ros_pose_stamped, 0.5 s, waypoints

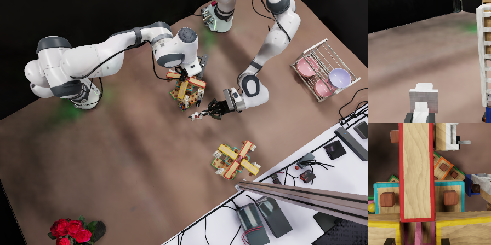R 310 30 295, -1 -2 -100, 65 -76 1, 40. L 511 33 170, -32 -91 -27, -91 37 -17, 13. Camera 724 -233 1329, -19 12 -97, 53 85 0
right_pose: {position: {x: 0.3102, y: 0.0301, z: 0.2952}, orientation: {x: 0.939, y: 0.345, z: -0.007, w: 0.008}}
right_gripper: {position: 0.0399}
left_pose: {position: {x: 0.5109, y: 0.0333, z: 0.1696}, orientation: {x: 0.402, y: -0.687, z: 0.393, w: 0.460}}
left_gripper: {position: 0.0125}

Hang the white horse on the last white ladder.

right_pose: {position: {x: 0.3100, y: 0.0308, z: 0.2860}, orientation: {x: 0.938, y: 0.346, z: -0.001, w: 0.000}}
right_gripper: {position: 0.0402}
left_pose: {position: {x: 0.5108, y: 0.0339, z: 0.1688}, orientation: {x: 0.403, y: -0.684, z: 0.395, w: 0.462}}
left_gripper: {position: 0.0004}
